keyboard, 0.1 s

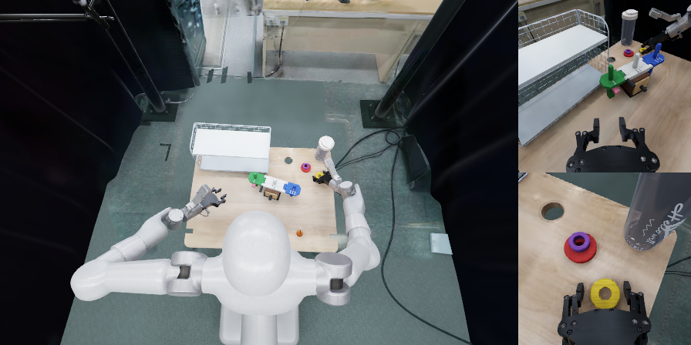R 336 1395 558, -33 71 62, 88 0 47, 63. L -188 1199 386, 64 47 60, 68 0 -73, 31. Camera 1415, -1 92 38, 100 1 0

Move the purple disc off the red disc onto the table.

R> d2 r7 s6
